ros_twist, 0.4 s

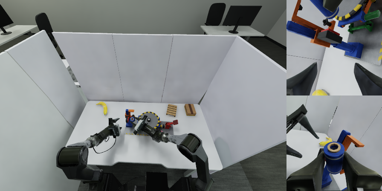R 357 122 194, 58 81 -8, 77 -51 39, 32. L 345 233 145, 80 -40 -45, -56 -22 -80, 69. Camera -95 19 944, 68 4 -73, 5 -100 0

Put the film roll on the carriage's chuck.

right_twist: {linear: {x: 0.047, y: 0.011, z: -0.016}, angular: {x: -0.01, y: -0.02, z: 0.01}}
right_gripper: {position: 0.020}
left_twist: {linear: {x: 0.000, y: 0.000, z: 0.000}, angular: {x: 0.00, y: 0.00, z: 0.00}}
left_gripper: {position: 0.070}
